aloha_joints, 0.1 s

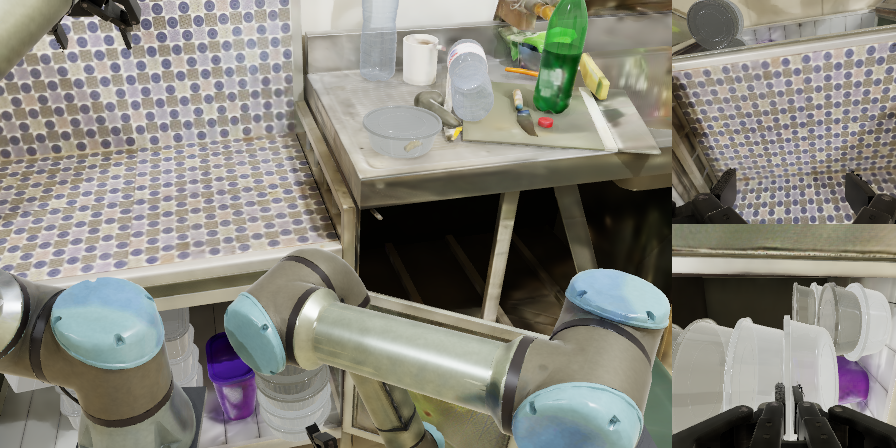R joints 146 9 109 -119 122 -269, 263 70 186, 92 40 -1, -1 0 -100, 8. L joints 73 -127 111 -102 -83 -16, 368 369 953, 47 -1 -88, -2 100 -2, 88. Camera -562 66 1242, 83 -4 -55, -5 -100 0
[1.281, -2.217, 1.945, -1.788, -1.447, -0.273, 1.00, 2.545, 0.165, 1.897, -2.071, 2.126, -4.701, 0.09]

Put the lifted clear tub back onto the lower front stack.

[1.281, -2.217, 1.945, -1.788, -1.447, -0.273, 1.00, 2.419, 0.141, 1.811, -1.962, 2.087, -4.705, 0.00]
